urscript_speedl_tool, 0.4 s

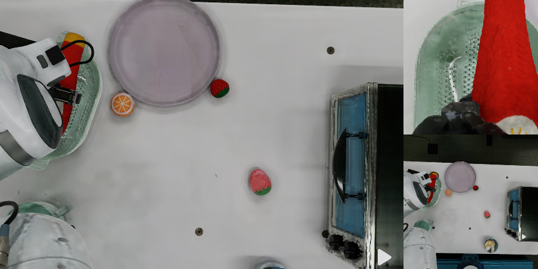R -282 925 129, 3 100 8, 96 -1 -27, 53. Camera 1061, 2 100 4, 100 -2 0

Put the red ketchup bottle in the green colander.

speedl(in_tool([-0.026, -0.034, 0.007, 0.00, 0.01, 0.07]), a=5)
rq_move(216)
